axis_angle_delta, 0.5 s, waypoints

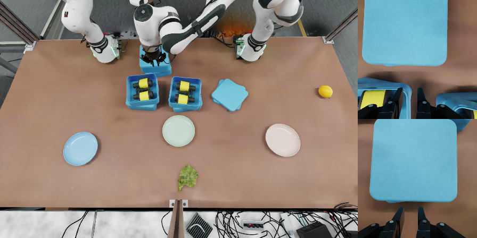R -24 -163 196, 25 0 -97, 12 -99 3, 24. L 223 -125 208, -20 -3 -98, -10 99 -1, 24. Camera 823 19 936, -33 -1 -94, 0 100 -1

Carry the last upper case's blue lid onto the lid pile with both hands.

right position: -2.2 -0.4 0.4; rotation: 0.51 0.71 -0.49 3.0; gripper: 2.4
left position: -1.4 -2.0 -0.6; rotation: 0.33 0.71 -0.62 1.2; gripper: 2.4
